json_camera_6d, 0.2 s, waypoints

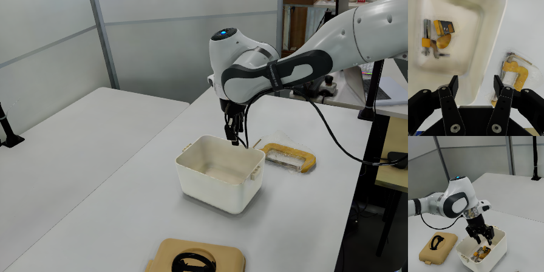R 106 1 1076, 16 74 65, 30 -66 68, 60. Camera 787, -7 -83 -55
{"arm": {"position": [0.106, 0.001, 1.076], "rotation": [-0.939, -0.085, 0.334, 0.303, -0.664, 0.683], "gripper": 0.060}}

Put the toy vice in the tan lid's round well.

{"arm": {"position": [0.062, 0.037, 1.086], "rotation": [-0.965, -0.044, 0.257, 0.229, -0.611, 0.757], "gripper": 0.060}}
